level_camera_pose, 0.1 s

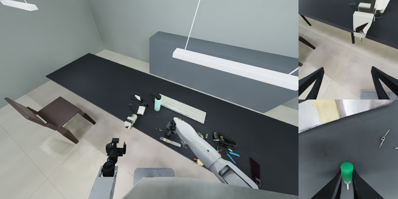R 205 903 304, 0 100 0, -79 0 61, 17. L -237 780 170, -7 63 78, 99 13 -1, 89. Base. Camera 916, 0 80 60, 100 0 0
R551726326500600500421500561017 L441695292493563578599513499089 B500500500

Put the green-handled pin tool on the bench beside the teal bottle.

R551725326500600500421500561000
